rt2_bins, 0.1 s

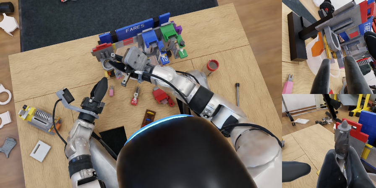R 368 16 346, 71 66 -23, 68 -74 -2, 10. L 336 75 288, 73 -68 -8, -29 -42 86, 20. Camera 118 34 942, 21 -9 -97, -38 -92 0

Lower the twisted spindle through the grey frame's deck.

0 128 128 128 128 128 128 255 127 129 126 117 135 133 198
